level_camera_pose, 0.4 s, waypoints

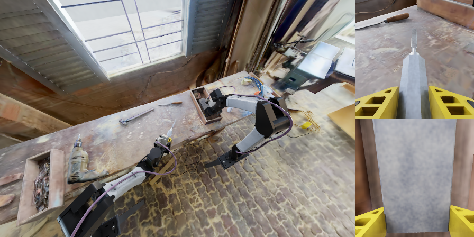R 262 679 437, -8 97 24, 95 0 31, 58. L -72 653 222, 34 30 89, 93 0 -36, 29. Camera 724, 0 87 50, 100 0 0
R566670359492597524595500531058 L482663305534530589593500464029

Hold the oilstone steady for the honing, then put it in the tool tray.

R567675356494598518595500531018 L482663305534530589593500464000
